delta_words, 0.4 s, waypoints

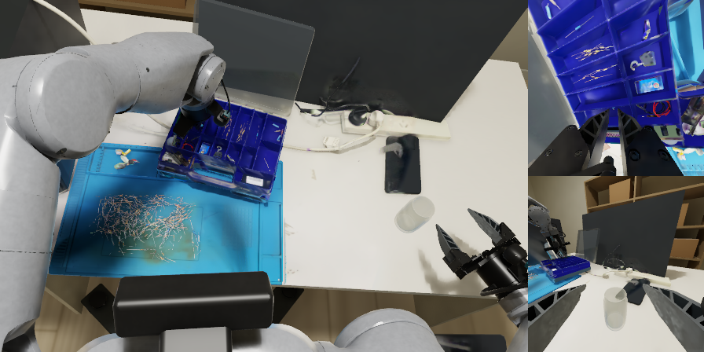R 472 696 311, -44 14 89, 90 0 44, 82. L -41 773 553, 5 96 28, -47 27 -84, 12. Camera 843, 12 87 48, 99 -14 0

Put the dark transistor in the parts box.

R down 1 near 1 tipaway 0 open 1 L up 50 tipaway 0 close 1
